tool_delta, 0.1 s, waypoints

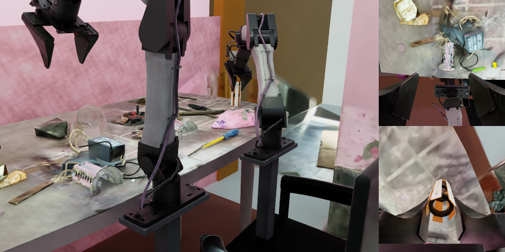R 203 362 1702, -18 84 51, 95 1 32, 38. L -292 134 944, -38 87 30, 64 2 77, 87. Camera 443, 0 30 95, 100 0 0

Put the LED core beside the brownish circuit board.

R504484441500500500462 L500500500
